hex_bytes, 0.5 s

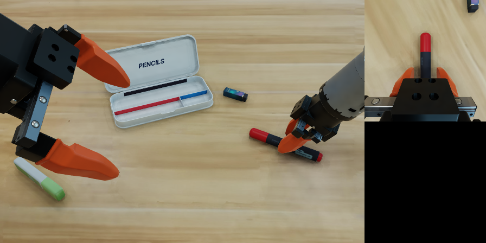R 174 463 401, -37 91 21, 49 0 87, 37. L -66 218 214, 65 75 11, 2 -17 99, 91. Camera 488, -2 72 70, 100 2 0

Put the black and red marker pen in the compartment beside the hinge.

7E47FF837801803804FFF800800800800800800000
